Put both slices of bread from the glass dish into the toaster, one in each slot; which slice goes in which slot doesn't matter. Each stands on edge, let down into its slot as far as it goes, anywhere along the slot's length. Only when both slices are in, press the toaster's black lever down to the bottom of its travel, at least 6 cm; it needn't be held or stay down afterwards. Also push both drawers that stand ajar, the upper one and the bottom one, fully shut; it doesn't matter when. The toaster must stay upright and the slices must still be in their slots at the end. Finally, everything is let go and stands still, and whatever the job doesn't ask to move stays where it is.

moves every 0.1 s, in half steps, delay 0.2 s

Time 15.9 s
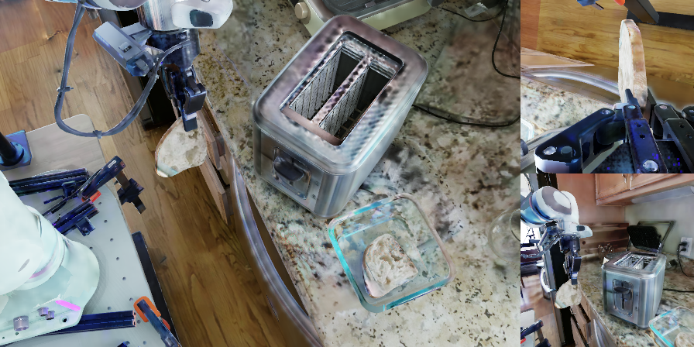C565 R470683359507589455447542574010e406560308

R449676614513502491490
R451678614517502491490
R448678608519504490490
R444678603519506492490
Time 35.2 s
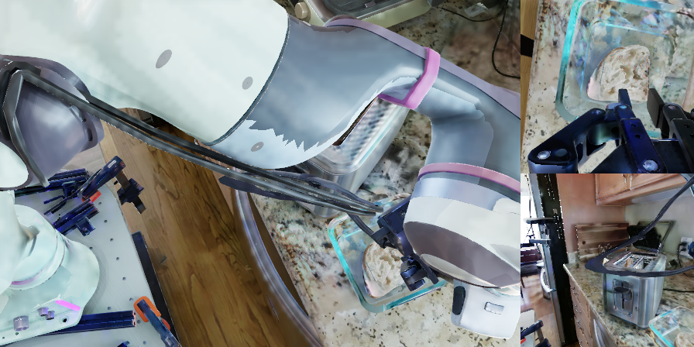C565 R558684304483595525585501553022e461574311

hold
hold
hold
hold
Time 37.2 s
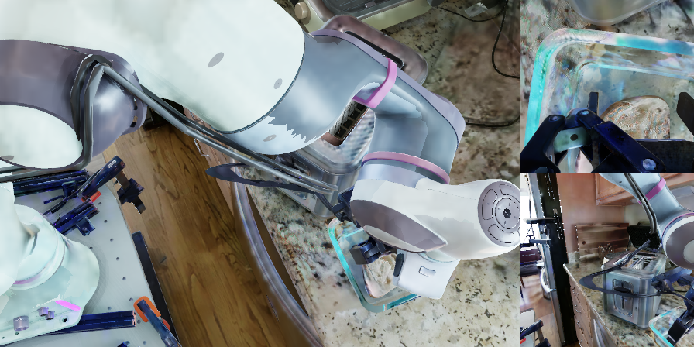C565 R550709318483596523587504548074e464577316

R512512477499498492500
R511510485499496492500
R512508493499496492500
R510508497500496494500
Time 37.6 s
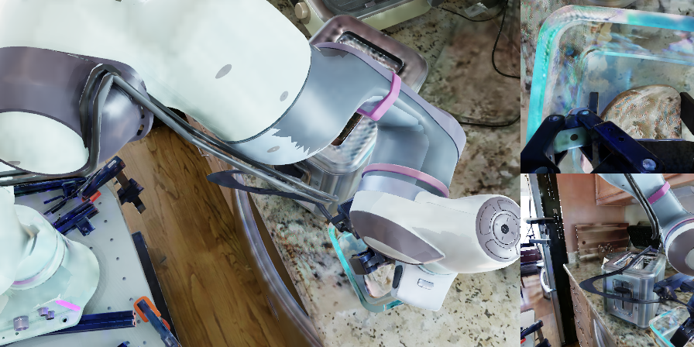C565 R550710315483596523588504548074e465578316

R510508497500496494500
R510508497500496494500
R508506497500498494500
R504504498
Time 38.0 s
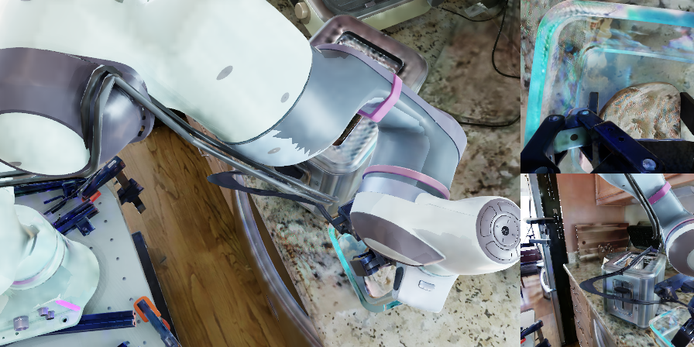C565 R551711314484596523587503549074e465578316

hold
hold
hold
R496500500
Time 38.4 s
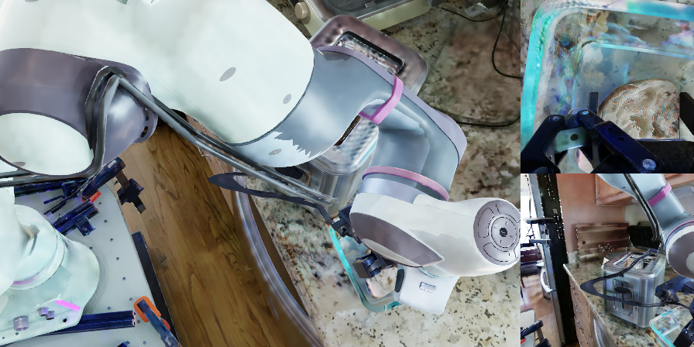C565 R552711314485596523587501549074e466578316

R496500500
R494500500
R496498500
R496498500
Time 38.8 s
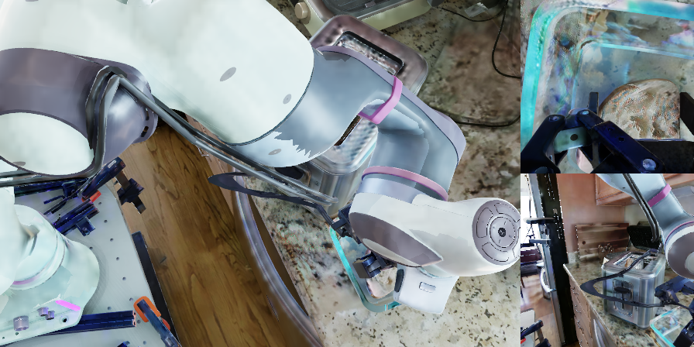C565 R552712314486596523587501549074e466578316

R498496498
R498496498
R498496498
R498496498
R498496500
R498496500
R498496502
R498496502
R498496502
R498498500502500500460
R498498500500500500460
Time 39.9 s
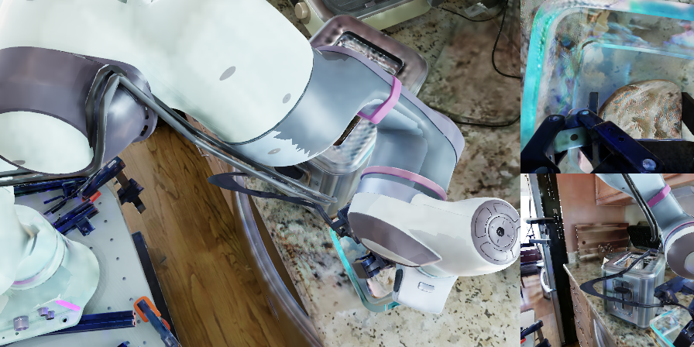C565 R552712314486596523587501549074e465578316

R498498500500500500460
R498500500500500500460
R498502500500500502460
R498502500500498500460
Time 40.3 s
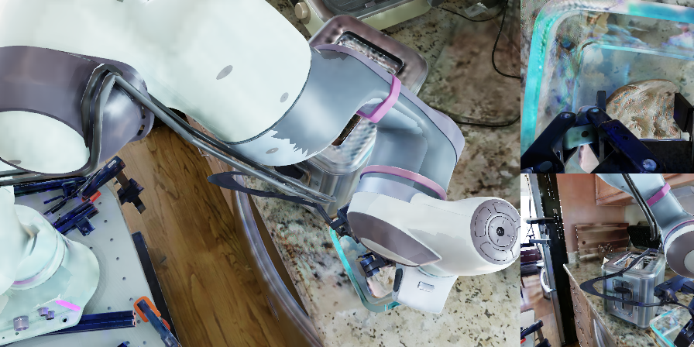C565 R552711314486596523587501549061e465578316

R500502500500498500460
hold
hold
hold
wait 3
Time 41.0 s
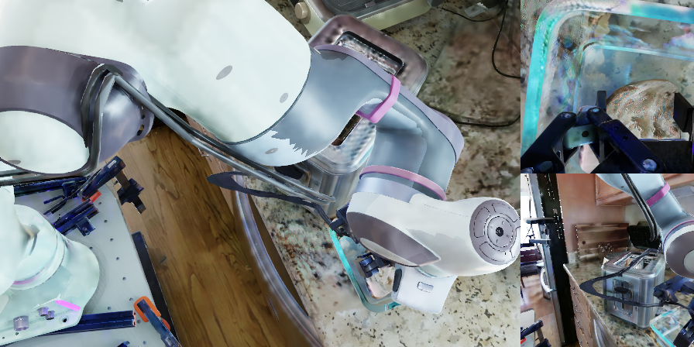C565 R551711314486596523587501549061e465578316

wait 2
R502492500
R502484498
R502462500
R500440500
R498416498
R496400498
R494390500500502506490
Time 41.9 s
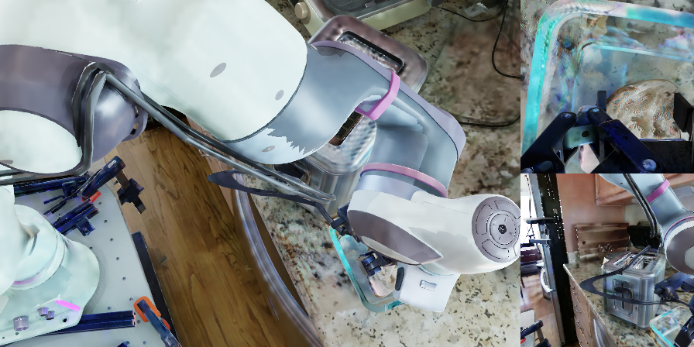C565 R552708315487596524586499550061e463576315

R494386504503502508490
R495378510505500512490
R495372516507498512490
R492352529513496515490
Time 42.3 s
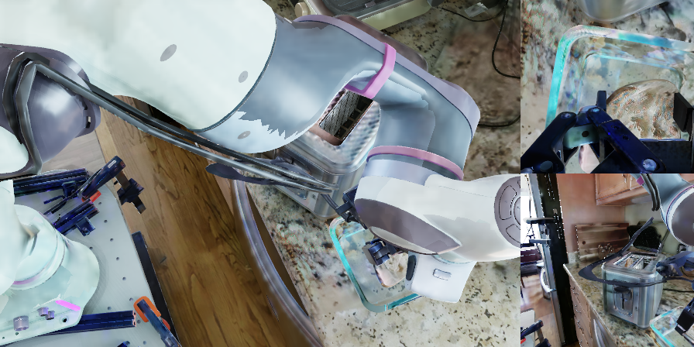C565 R552694316486596526586499551061e457572313

R489332539517494519490
R484326551522492524490
R481328562526490526490
R473344588535486531490
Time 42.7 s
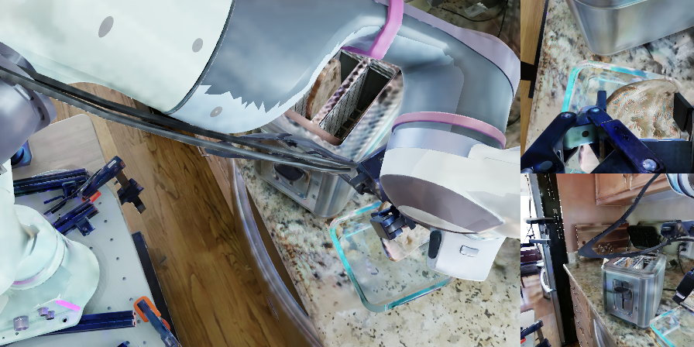C565 R550673322479592533583500555061e452569311

R464358607541484535490
R456388632548478544490
R451416644550472550490
R455460646550470554490
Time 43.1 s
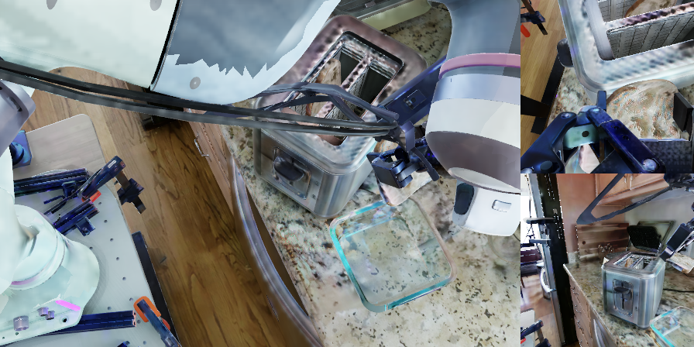C565 R543649336463580547578499562061e452569311

R459492642548468556490
R471514619542472551490
R479522596535476543490
R491516563527482532490
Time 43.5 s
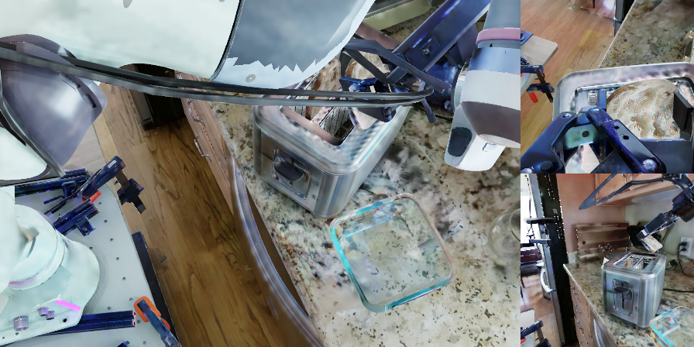C565 R532640359439554557568500573061e460574313

R497506538520488523490
R505494516511492515490
R510486501507496510490
R512484495502498506490
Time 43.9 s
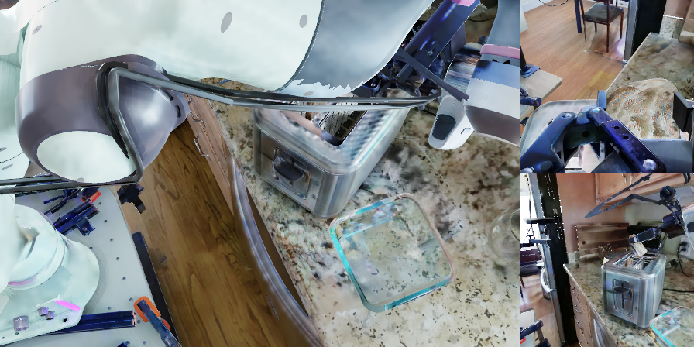C565 R528645371427536558562500579060e470582316

R512486495
R510490495
R508492497
R508496497
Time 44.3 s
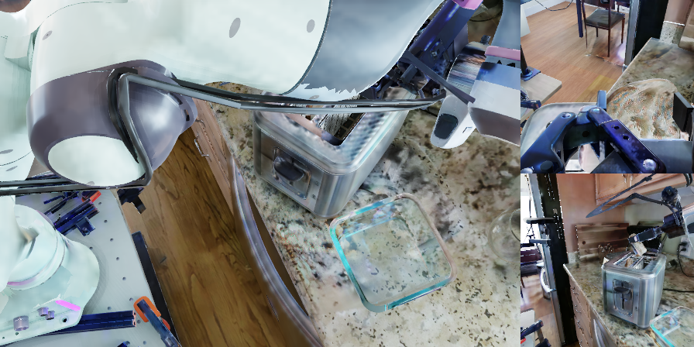C565 R529643371426535557561499579060e471583316

R508500499
R506502502
hold
hold
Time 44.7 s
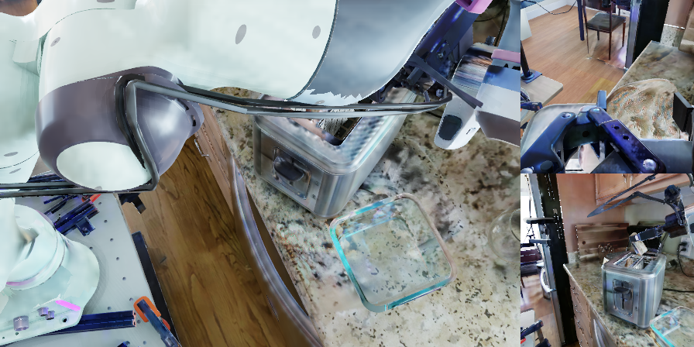C565 R530643370425533557561500580060e472585316

hold
R498496500
R498498498
hold
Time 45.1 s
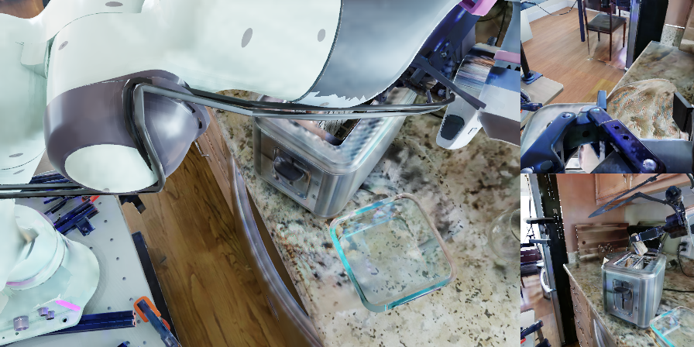C565 R530643370425533557560501580060e473585316

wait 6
R496498500
R496498500
R496498500
R496498500
R502526496
R505552492
R511566489
R521576486
R527582484497498490490
R529582484493498485490
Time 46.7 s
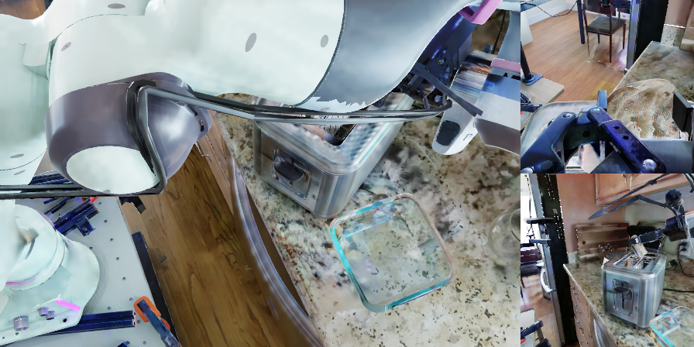C565 R530647370424531558561502579060e474586316

R537564479475496464490
R544542473459496443490
R548526470446496424490
R550516466437496411490
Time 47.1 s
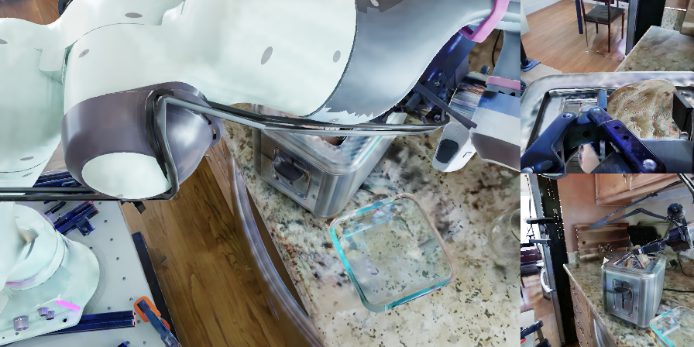C565 R533655367427538556562502579060e474587316

R554514466439498410490
R553512464448500418490
R542518469463502439490
R530522476475502456490
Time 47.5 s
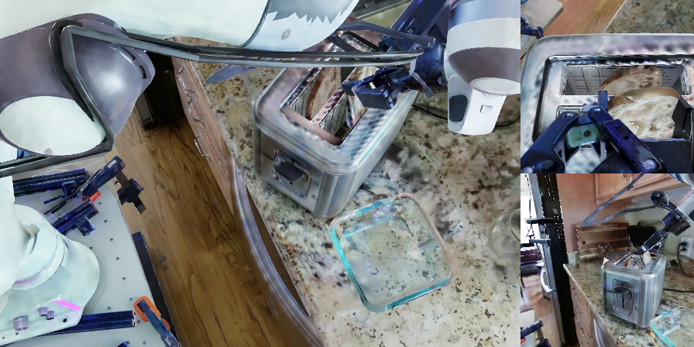C565 R537655365445575538560503580058e461576319

R515536487490500479490
R506548494500500494490
R504560496502500502490
R504566502506498506490
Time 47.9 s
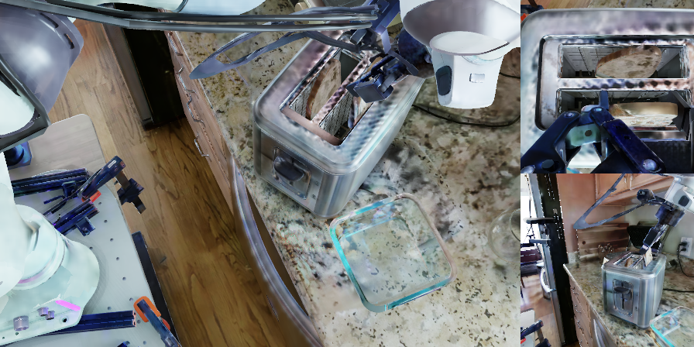C565 R538656364460587530561501580057e452569319

R512562505506498502490
R517556507506498498490
R521546506504498494490
R521536506501496492490
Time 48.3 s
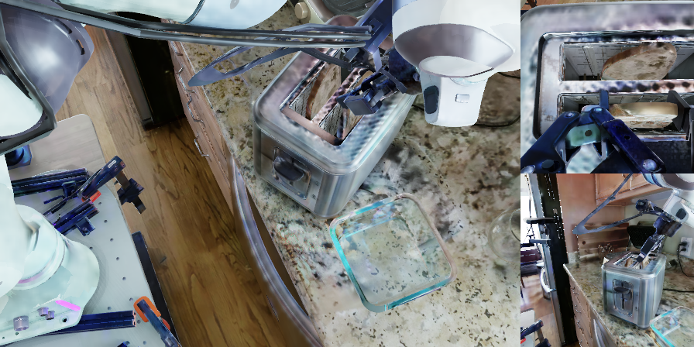C565 R536664363456584531562503579057e453570319

R521524506501496492490
R519516507501496492490
R519514507501496492490
R519514509501496492490
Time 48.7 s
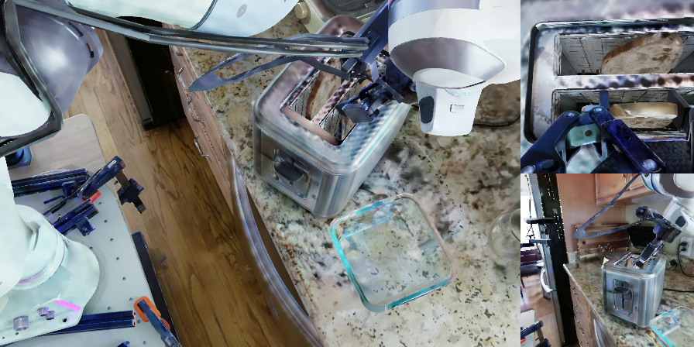C565 R536667363457585531562503578057e454571320

R517512509501496492490
R517512509502494494490
R513510507502496494490
R510508505
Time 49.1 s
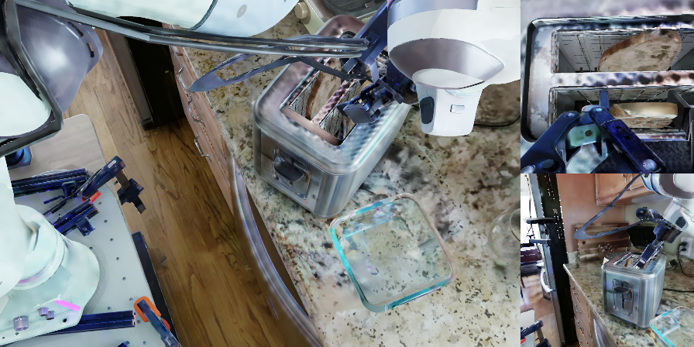C565 R537667363458585531562501579057e454571320

R508506501
R506504500
R504502498
hold
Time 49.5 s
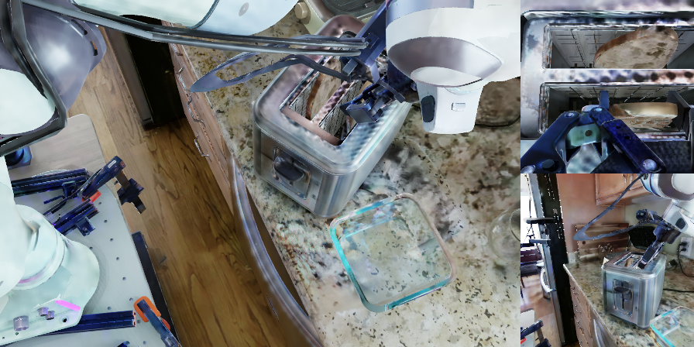C565 R538668364459586531561500580057e454571320

hold
hold
hold
hold
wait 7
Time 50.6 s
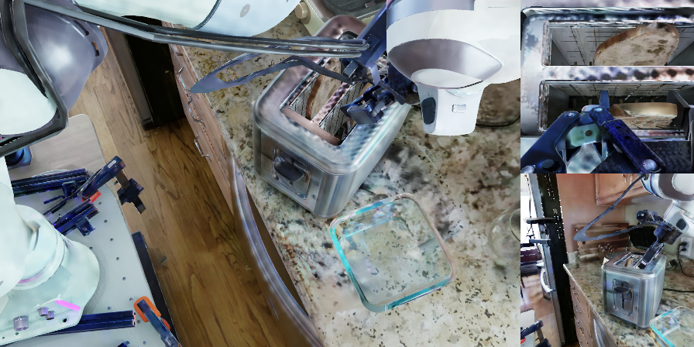C565 R538669364460586531561500580057e454571320

R500498502500500502519
R500498502500500502519
R506474496500498502519
R509450489498498502512
R502426474493484488500
